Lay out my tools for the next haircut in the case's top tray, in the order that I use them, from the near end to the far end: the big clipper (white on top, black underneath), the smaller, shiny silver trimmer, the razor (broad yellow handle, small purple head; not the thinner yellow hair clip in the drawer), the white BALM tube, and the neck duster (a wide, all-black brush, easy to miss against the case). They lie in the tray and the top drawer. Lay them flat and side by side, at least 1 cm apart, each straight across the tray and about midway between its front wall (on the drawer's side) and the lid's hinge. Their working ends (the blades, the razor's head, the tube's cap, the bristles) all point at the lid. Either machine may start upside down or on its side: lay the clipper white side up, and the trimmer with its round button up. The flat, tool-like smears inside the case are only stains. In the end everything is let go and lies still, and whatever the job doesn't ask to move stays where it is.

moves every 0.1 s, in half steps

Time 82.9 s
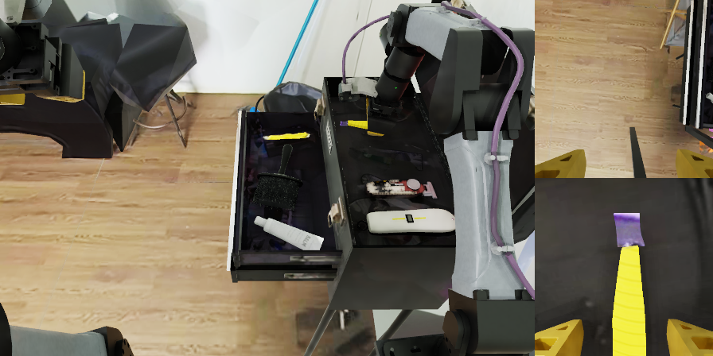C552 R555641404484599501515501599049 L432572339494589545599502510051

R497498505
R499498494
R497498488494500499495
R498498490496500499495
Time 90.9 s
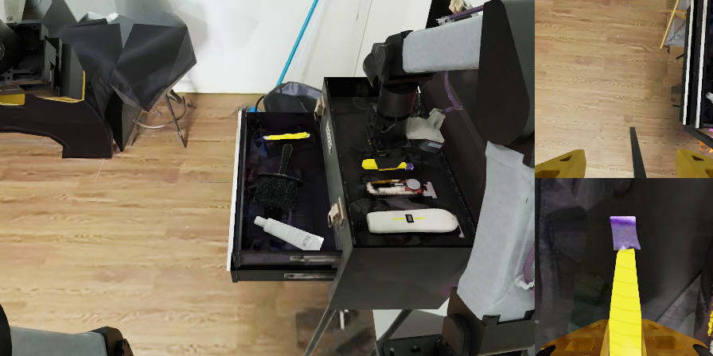C552 R556638371510599497502497400015 L432572339494589545599502510051

R515516503501500485500
R515516503501500485500
R515516503501500485500
R515516501499500488500
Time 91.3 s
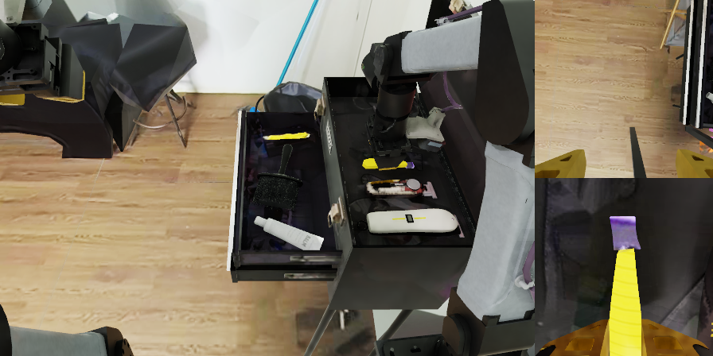C552 R556638372513599498503498400015 L432572339494589545599502510051

R512516499498500490500
R508514498499502494500
R503508497
hold
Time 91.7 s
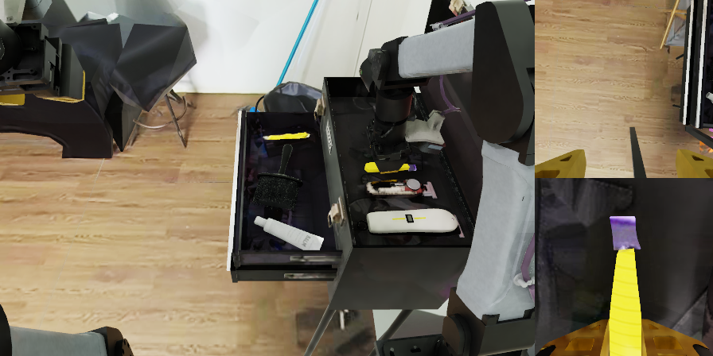C552 R557641371516599497502497400015 L432572339494589545599502510051

hold
hold
hold
R498498500500498502514
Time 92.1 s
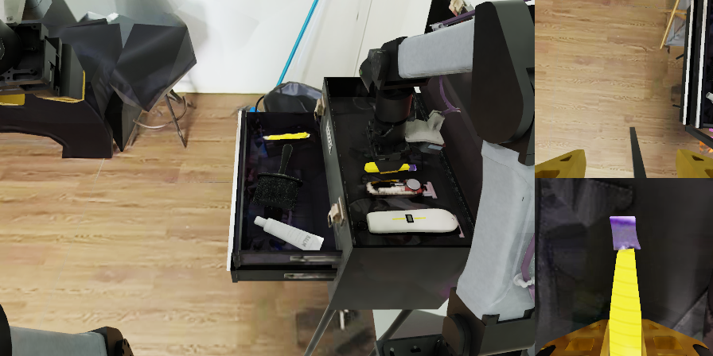C552 R557641371517599498502497400017 L432572339494589545599502510052

R498498500500498502511
R498498500500498500507
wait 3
R502482498
R501466494
R492430493
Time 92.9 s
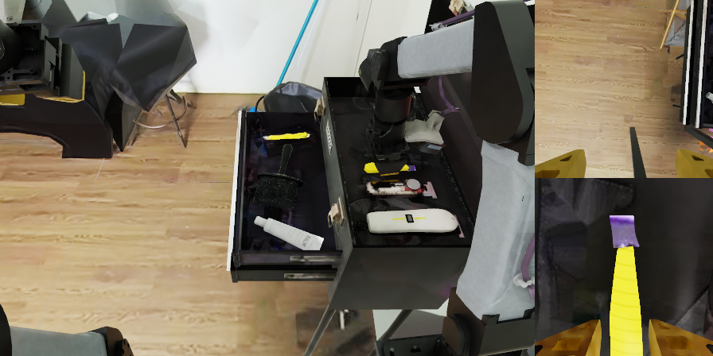C552 R557641371517599498502497400026 L432572339494589545599502510052

R485396495
R457366501502496502500
R437350503502494502500
R423388494498488500526
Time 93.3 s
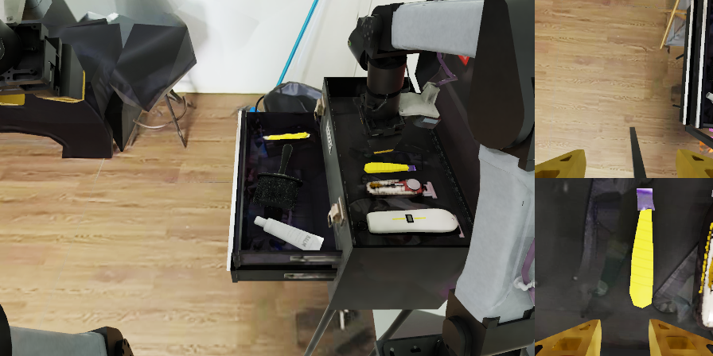C552 R549625375516599502507501400032 L432572339494589545599502510052

R420432482491482498526
R424470478487480495514
R425494484487476495500
R425512494487474495500
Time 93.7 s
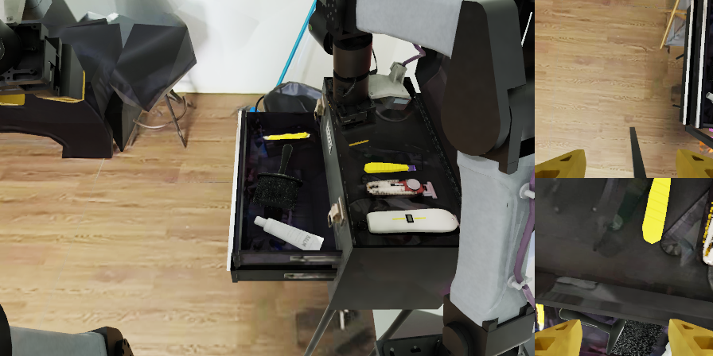C552 R534620375516599503521500402051 L432572339494589545599502510052

R431518494488472492500
R431518501490468492500
R429516503490464494500
R444512504492468493500
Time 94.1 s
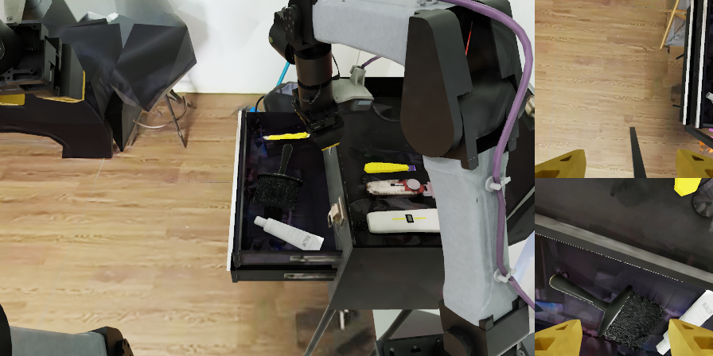C552 R521624376517599503536497407051 L432572339494589545599502510052

R444516504492462492500
R442520504490458492500
R460514505492466492500
R462518504492462492500
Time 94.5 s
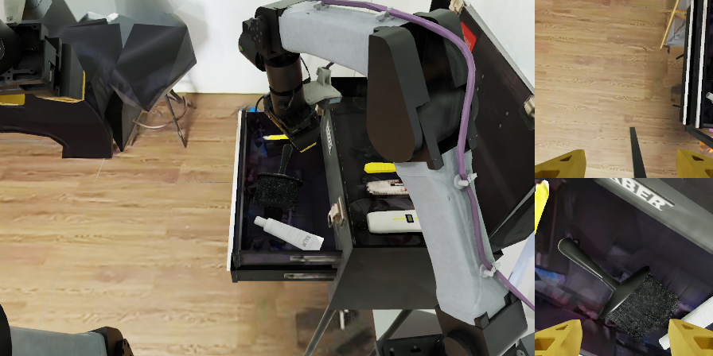C552 R510627378517598505553495415051 L432572339494589545599502510052

R466520503492458490500
R466522512492452490500
R468528511492446490500
R482530510490444490500
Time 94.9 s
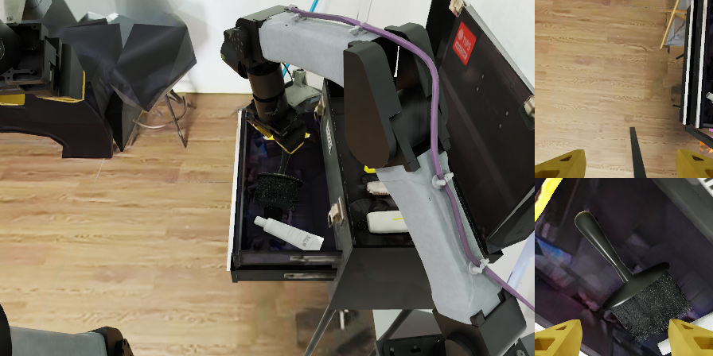C552 R503632380518598507570492429051 L432572339494589545599502510052

R493530514492444490500
R500528520494442491500
R502528526497442495500
R506528529499446496500
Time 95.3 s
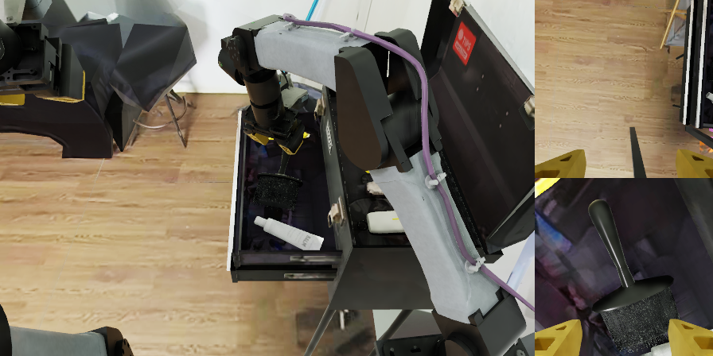C552 R502635381519598508586487451051 L432572339494589545599502510052

R513532524497452495500
R515530521499460494500
R515520523500470498500
R520518524502476498500
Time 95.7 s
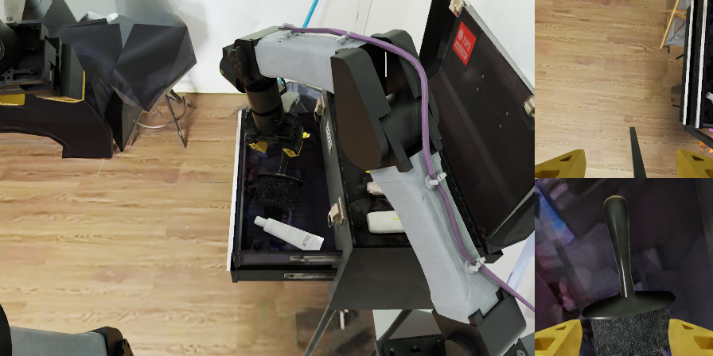C552 R503639382519598509594485469051 L432572339494589545599502510052

R522516526502478498500
R522516524502478498500
R517510523502480500500
R515506521502486500500
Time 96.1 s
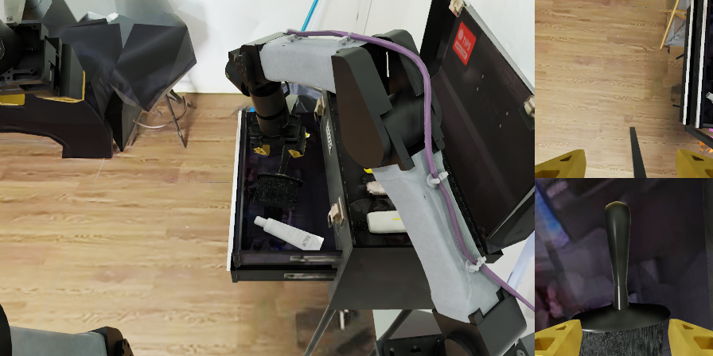C552 R504642383519598510596483479051 L432572339494589545599502510052

R511500520504492501500
R510496518504496501500
R510496516
R511496514
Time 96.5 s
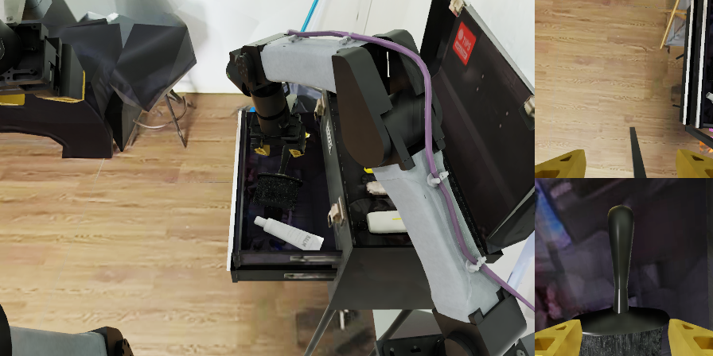C552 R505642383519598510597483482051 L432572339494589545599502510052

R511496514
R509496512
R506494509
R501494506
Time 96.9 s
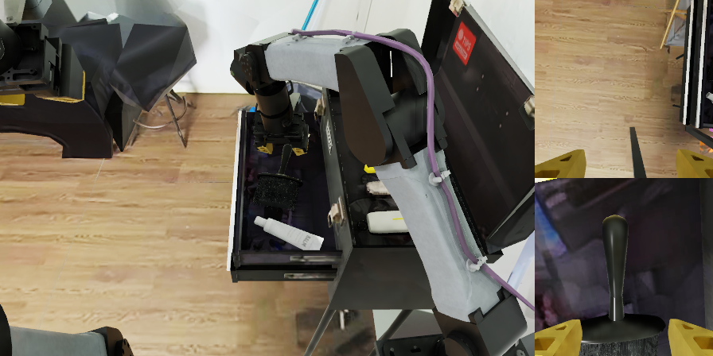C552 R506643385519598511597484481051 L432572339494589545599502510052

R498494502
R498494500
R498494500
R498494500
R498494500
R498494500
R498496500
R498496500
R498496500
R498496500
R498520509
R498546517500502500500
R498564517
R501580512
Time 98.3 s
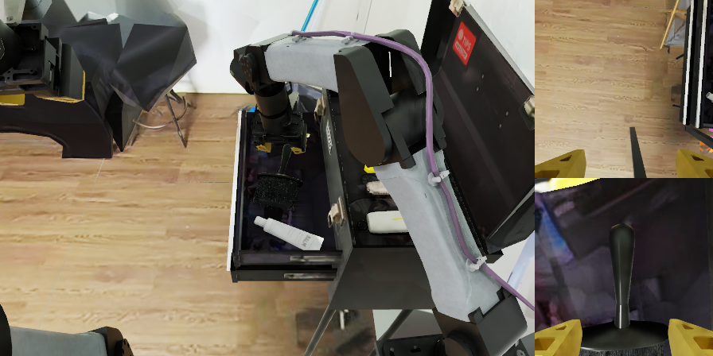C552 R505644387517598513597485481051 L432572339494589545599502510052

R503586505
R508582498
R510572492495502497500
R512566489493502497500
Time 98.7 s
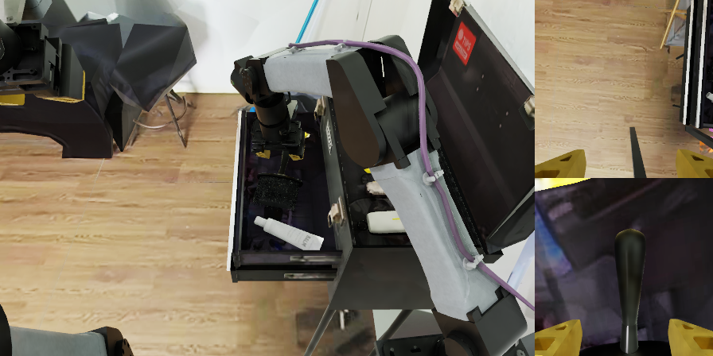C552 R505650387517598514597486481051 L432572339494589545599502510052

R512556491493502497500
R509546494495502497500
R509542494495502497500
R511542494493502495500
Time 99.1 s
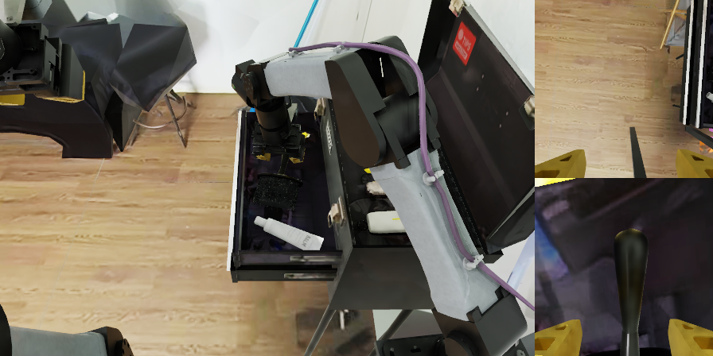C552 R505652387517598515597486481051 L432572339494589545599502510052

R510540492493502495500
R510540492493502495500
R509536494493502495491
R507526494495502497491
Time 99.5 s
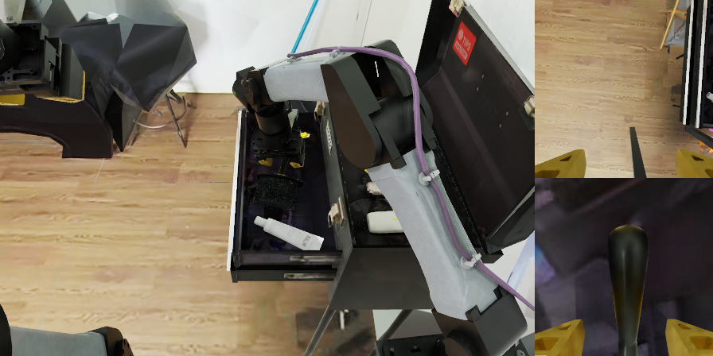C552 R506656386518598512597484481046 L432572339494589545599502510052

R503512497498500498482
R500498502500500500482
R498494502500500502482
R498494502500500502482
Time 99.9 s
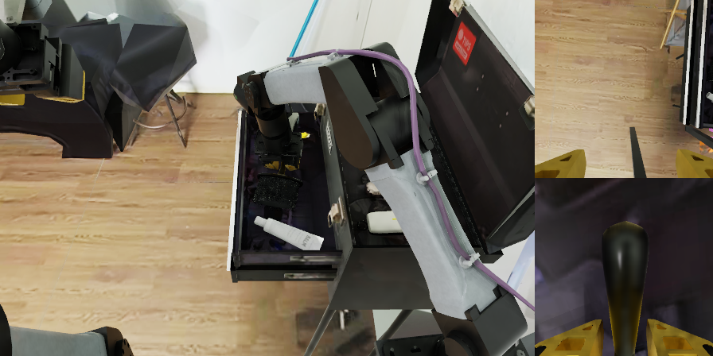C552 R506657386519598511597483481023 L432572339494589545599502510052

R498494502500500502485
R498494500500500500485
R498494500500500500491
R498494500500500500491
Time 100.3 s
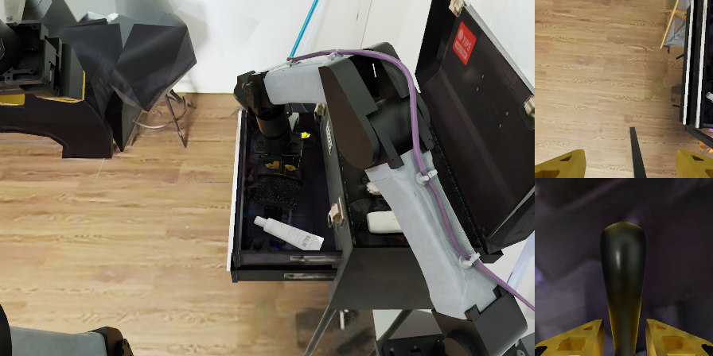C552 R506657386519598511597484481022 L432572339494589545599502510052

R498480500500500500491
R498466500
R498430500
R500400498502500502490
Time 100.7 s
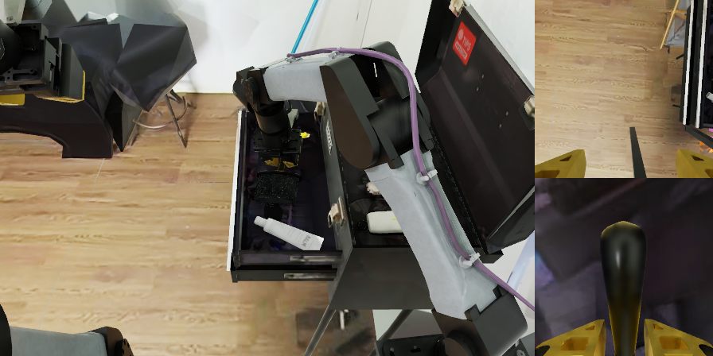C552 R506655387519598512597484480020 L432572339494589545599502510052

R503374495502500502486
R505352493502500502491
R502370498505500503491
R503402493505500503491
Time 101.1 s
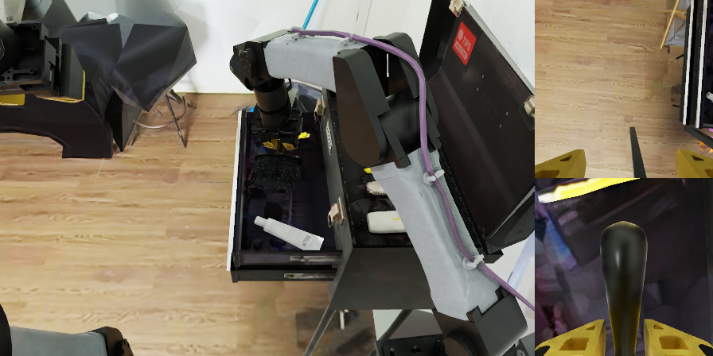C552 R505641388517598513597485480020 L432572339494589545599502510052

R507440486
R509462486
R506466489
R504466491
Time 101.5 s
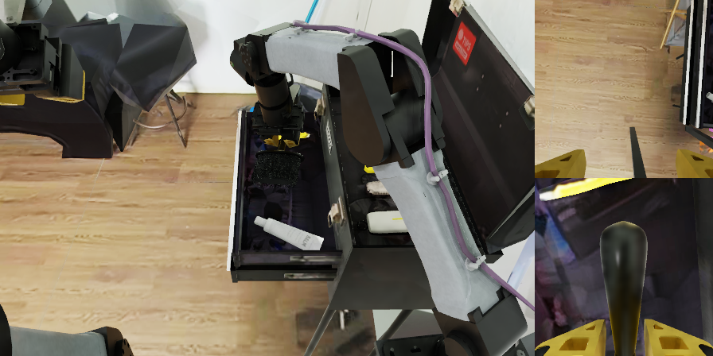C552 R506639387518598512597484480020 L432572339494589545599502510052

R503466493
R501470496
R500482498
hold
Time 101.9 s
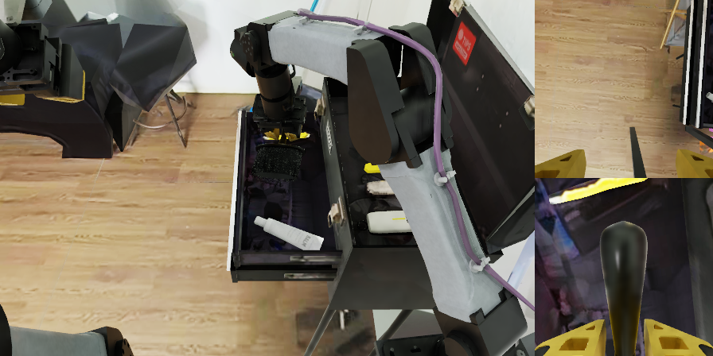C552 R506634387517598514597486480020 L432572339494589545599502510052

R502510498
R502512498
R502512498
R502512498
R502510498
R500510498
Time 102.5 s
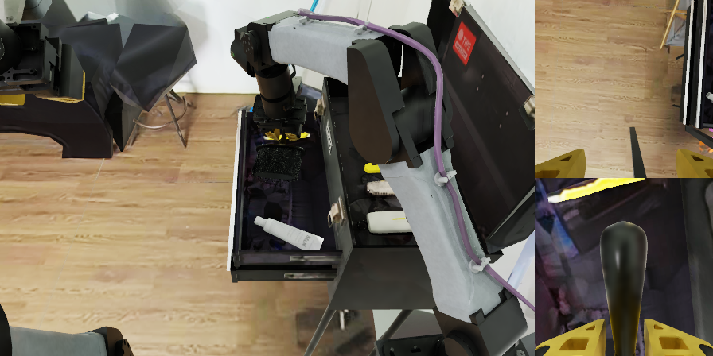C552 R506634387517598514597486480020 L432572339494589545599502510052

R500508500
R500508500
R500508500
R500476500500500500490
R500444500504500501490
R508406507509490502490
R514372515513482505490
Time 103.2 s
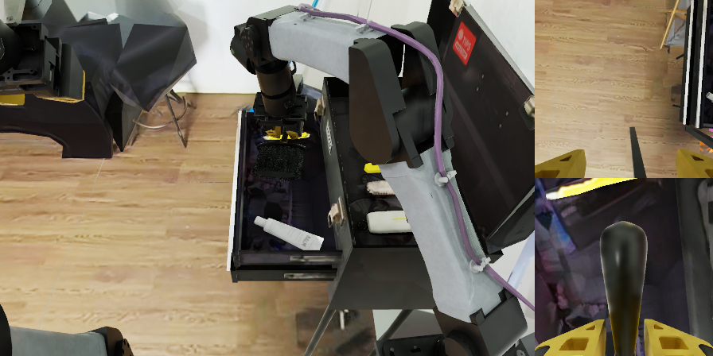C552 R507631386518598513597485482020 L432572339494589545599502510052

R525378523515466505490
R537392531515456505490
R546426531513446501490
R545462529508442498490
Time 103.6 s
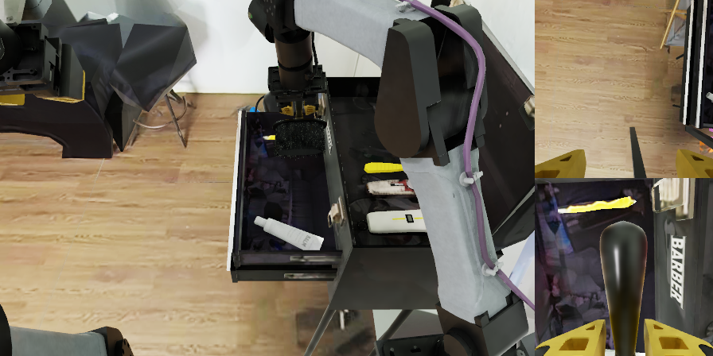C552 R514618389515597519599485498020 L432572339494589545599502510052

R536484533506438499490
R523484542509436502490
R518476547513434505490
R518466547516434509490
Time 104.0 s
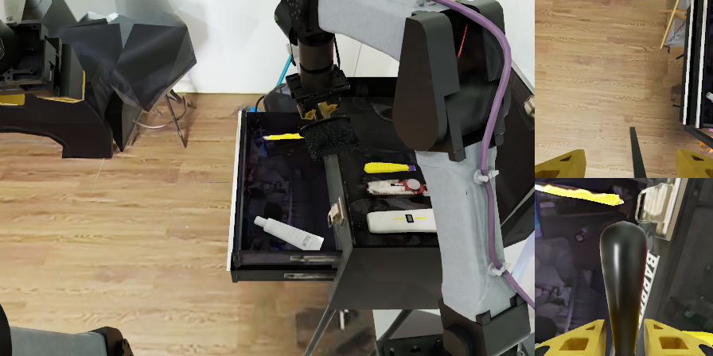C552 R523622391514597518595481525020 L432572339494589545599502510052

R518462547516434509490
R519462549517434511490
R517466550516434509490
R518470547516434509490
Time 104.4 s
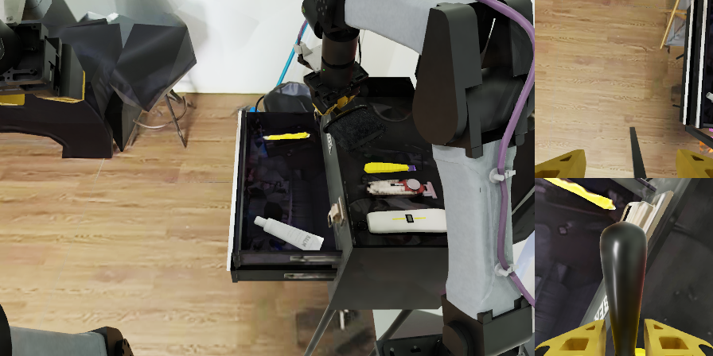C552 R530621395510597520586482547020 L432572339494589545599502510052

R516468548516434509490
R516468548516432509490
R517466550518432508490
R517466550518432508490
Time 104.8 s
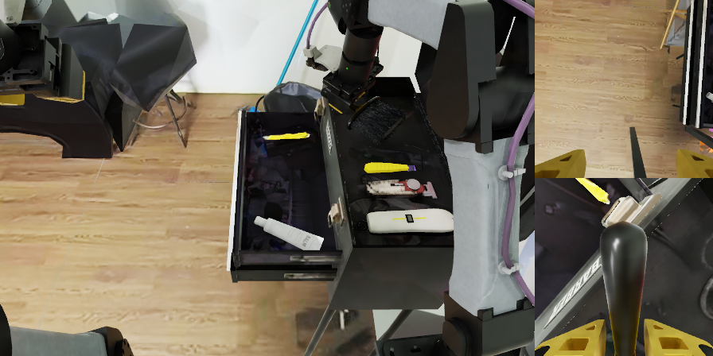C552 R538622398503598521568483571020 L432572339494589545599502510052

R517468551518432508490
R516468554518432508490
R517470558518432508490
R516482554515432505490
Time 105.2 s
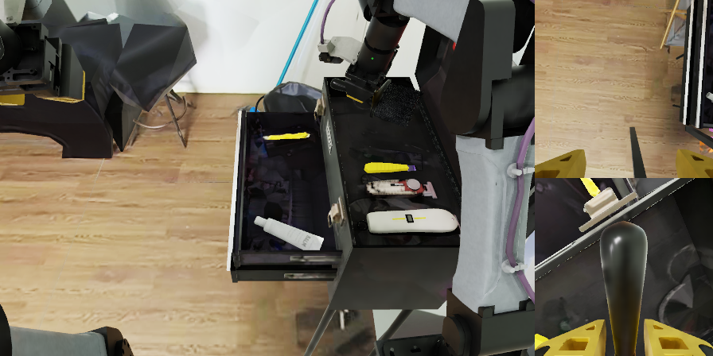C552 R545618404496596526546478586020 L432572339494589545599502510052

R518502545509432504490
R518514537503432503490
R521530532499432504490
R521540530497434505490
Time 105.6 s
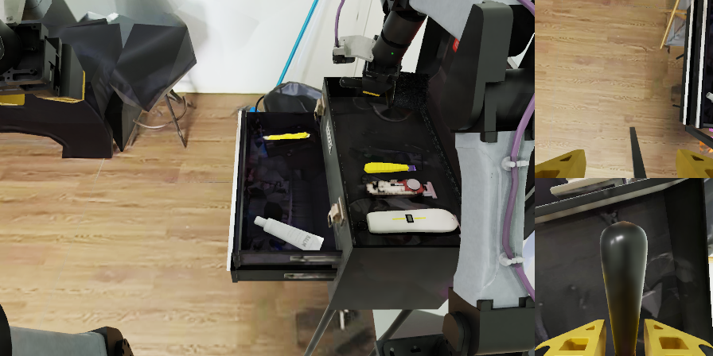C552 R552620410491596525520477595020 L432572339494589545599502510052

R511558520495446505490
R499566513493460506490
R487564507492470508490
R482552510494478510490
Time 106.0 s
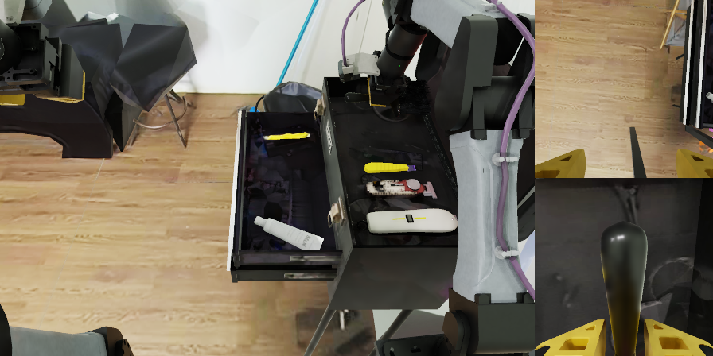C552 R555630410489598518503482598020 L432572339494589545599502510052

R482542512496484511490
R484532512498490511490
R484526510500492510490
R484522512500494510490
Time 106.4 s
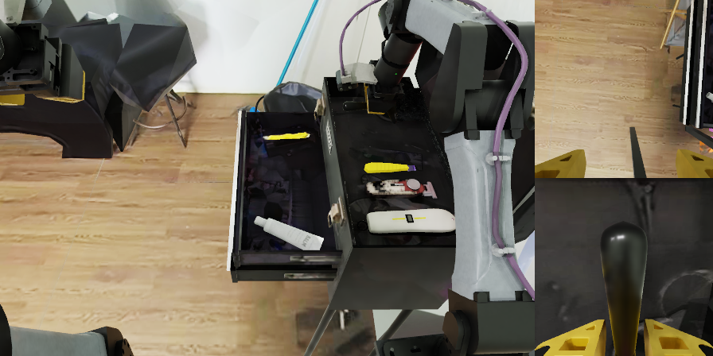C552 R555634410489598515500485599020 L432572339494589545599502510052

R484522512500494510490
R485528514500494510490
R485530514500496510490
R485526516501496512490
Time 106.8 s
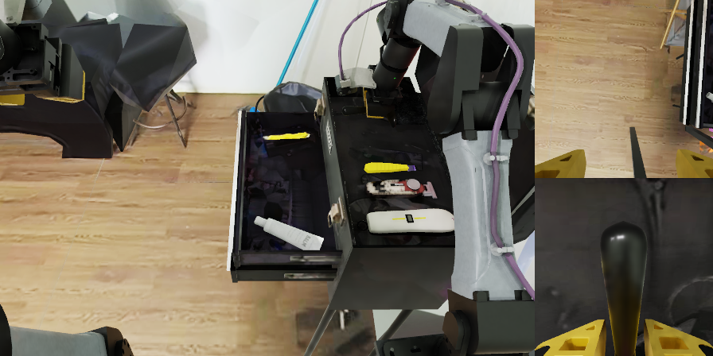C552 R555637410489599512499488599020 L432572339494589545599502510052

R483518516503496512490
R483514518505496511490
R483508518505496511490
R483506518505496511490
R483506518505496511490
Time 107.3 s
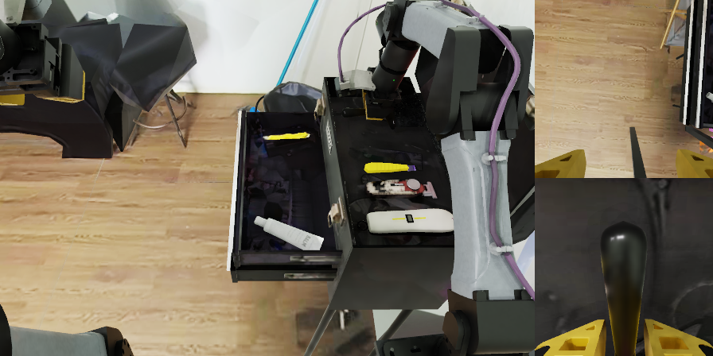C552 R554638410488599512499488599020 L432572339494589545599502510052

R485506518505496511490
R486508513504496509490
R492504508503498505490
R496500509
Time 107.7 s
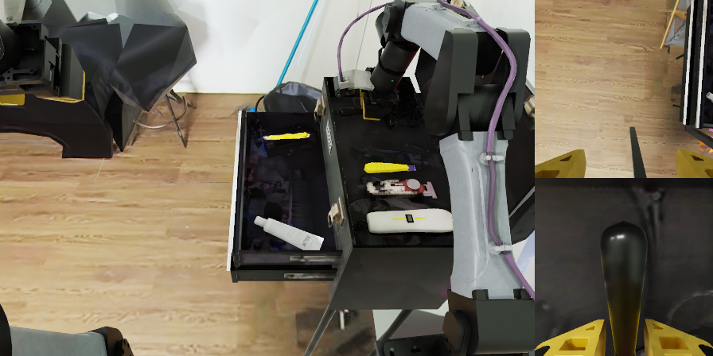C552 R553639411485598512498488599020 L432572339494589545599502510052

R495502505
R495502505
R497502505
R497502505
R499502504
R499502504
R498502502
hold
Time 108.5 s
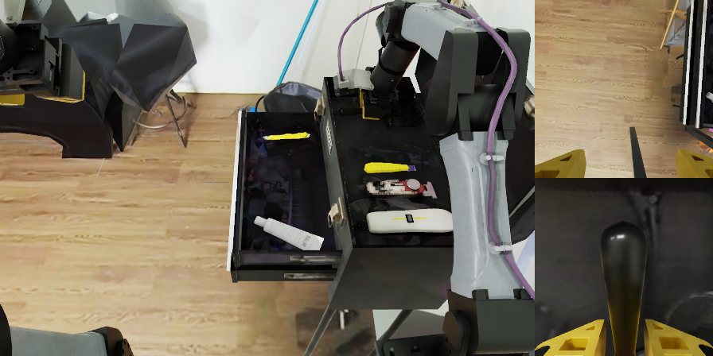C552 R553639411484598513498487599020 L432572339494589545599502510052

hold
hold
hold
R500502500500500500520
R500502500500500500520
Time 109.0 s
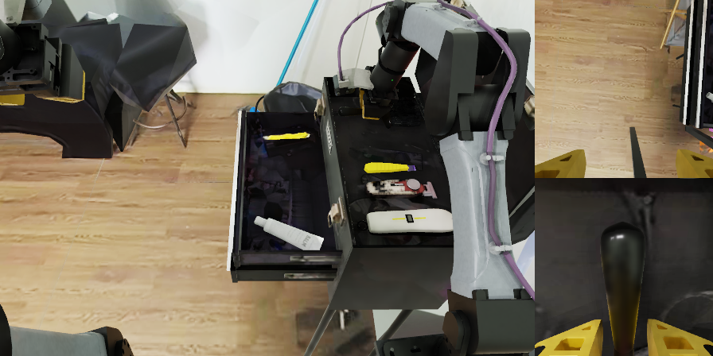C552 R553639412484598514498485599031 L432572339494589545599502510052

R502502498498500500515
R501504487
R501504485494500499500
R499502488
R501486485
R502468483
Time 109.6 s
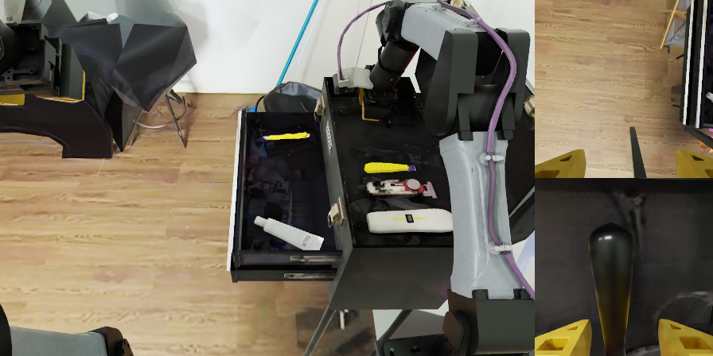C552 R553639413484597515498484599038 L432572339494589545599502510052

R492432483500500500500
R483396487506500501500
R459362489517502502500
R436336487526502505500
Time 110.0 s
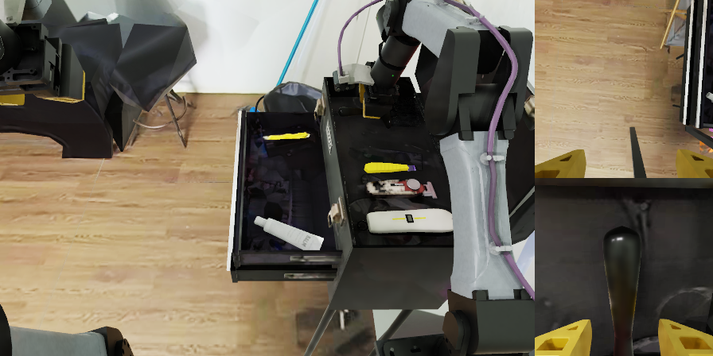C552 R551634411484598515498485599038 L432572339494589545599502510052

R442354486523502503508
R438390470517506502508
R441438454507512503500
R438468442500516502500
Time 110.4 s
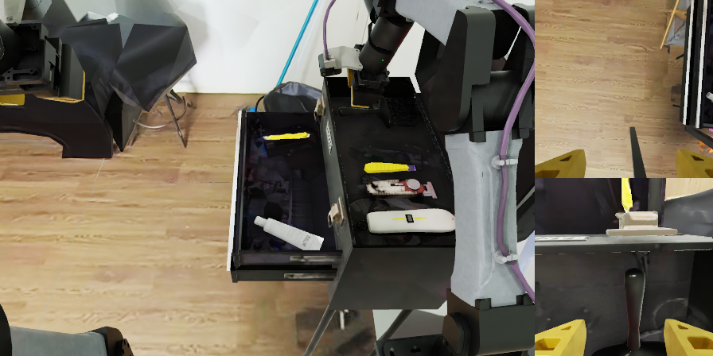C552 R541623404482597516499483599046 L432572339494589545599502510052

R432468449504518501500
R431458458511520502500
R438454460512522499500
R463450479514518499500
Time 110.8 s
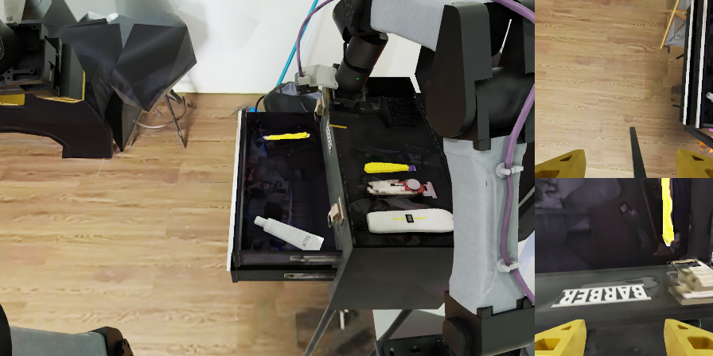C552 R529626393482598511503489599046 L432572339494589545599502510052

R467456479514520499500
R465464471512520499500
R455472452508520498500
R461462472510516500500
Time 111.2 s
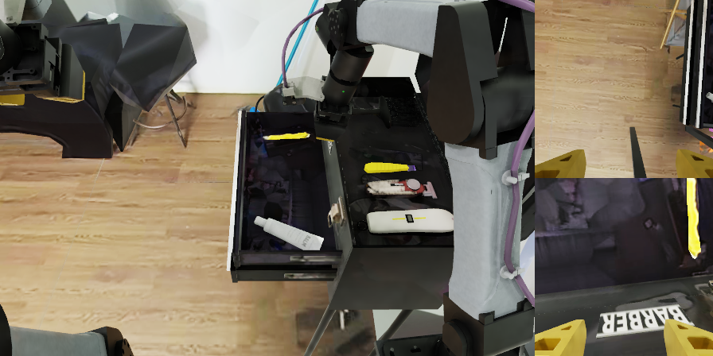C552 R523628385483598508509493599046 L432572339494589545599502510052

R461462472512518499500
R464466467510520500500
R460472449508522500500
R466468466510516500500
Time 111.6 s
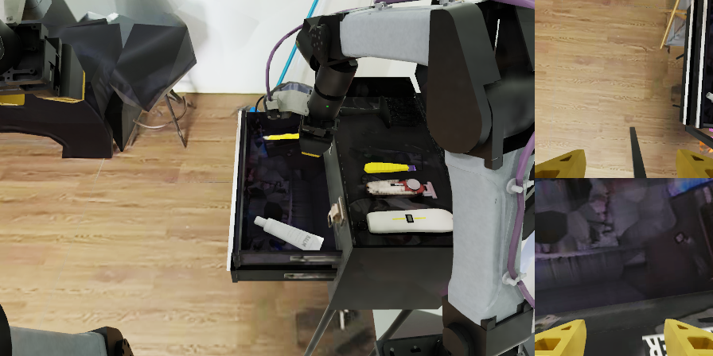C552 R516630376484599505514497599046 L432572339494589545599502510052

R468468466510518500500
R472472463509522502500
R470478447506524501500
R473472463509518502500
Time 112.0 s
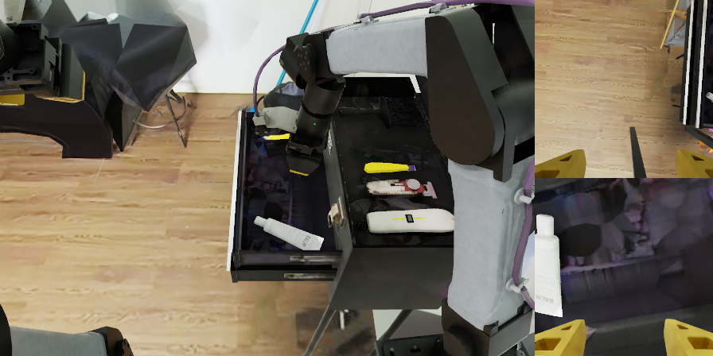C552 R511633367486599502520501598046 L432572339494589545599502510052

R472472463509518502500
R475476460509520504500
R475482442505522503500
R477476458507518505500
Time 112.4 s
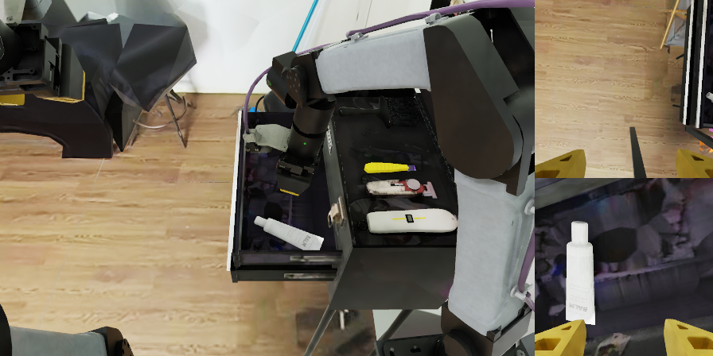C552 R508635357487599498526505596046 L432572339494589545599502510052

R477482460507518505500
R479486462508520507500
R480490453506520507500
R477488458506518507500
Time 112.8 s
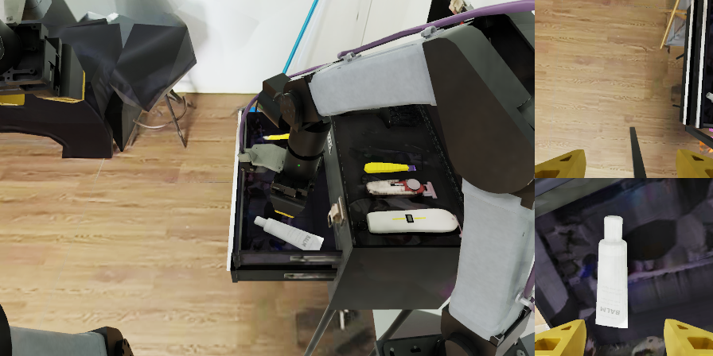C552 R507639347488599496533508594046 L432572339494589545599502510052

R478490482508514508500
R481492498510512510500
R485494505510510510500
R485496505510508508500
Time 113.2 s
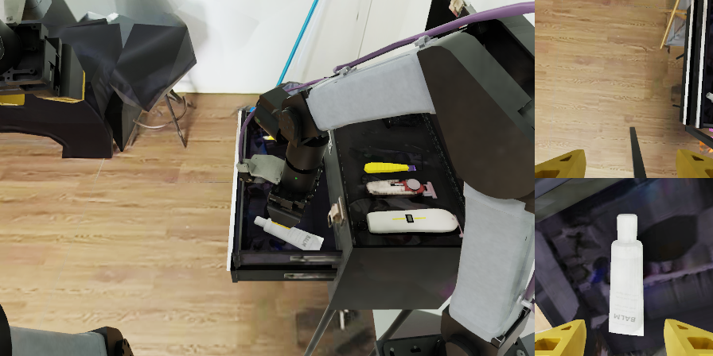C552 R506642344487599496537509593046 L432572339494589545599502510052

R483494506510506508500
R485494505510504508500
R486498503508504507500
R488500503507502505500
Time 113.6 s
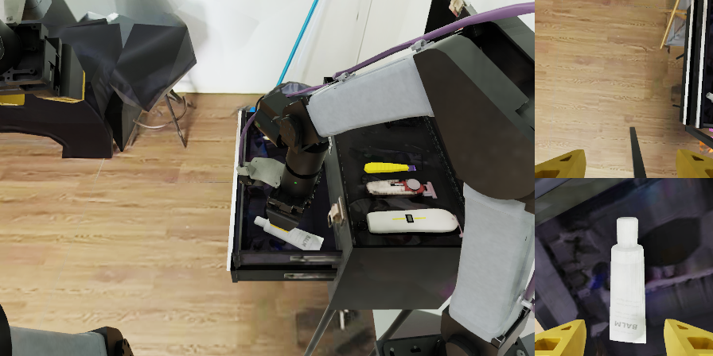C552 R505644344486599497538508592046 L432572339494589545599502510052

R486498503507502505500
R488496503507502505500
R490496502505502503500
R493494504505502503500
